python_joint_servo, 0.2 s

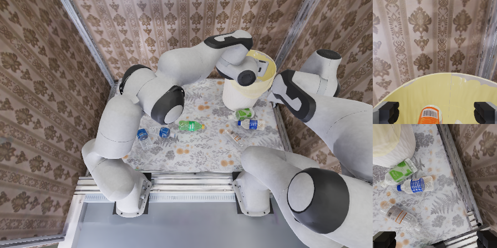R joints -16 -45 -8 -163 -8 117 47, 272 -431 309, -2 -1 -100, -34 -94 2, 78. L joints -50 36 2 -82 92 152 -61, 564 -299 340, 87 -28 -40, -30 -95 0, 76. Camera -169 6 952, 49 2 -87, 0 -100 -3
right.servo_j([-0.272, -0.786, -0.144, -2.838, -0.137, 2.039, 0.825])
right.gripper.move(0.078)
left.servo_j([-0.868, 0.621, 0.030, -1.439, 1.598, 2.662, -1.066])
left.gripper.move(0.076)

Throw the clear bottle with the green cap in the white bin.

left.servo_j([-0.867, 0.624, 0.027, -1.425, 1.586, 2.642, -1.052])
left.gripper.move(0.078)
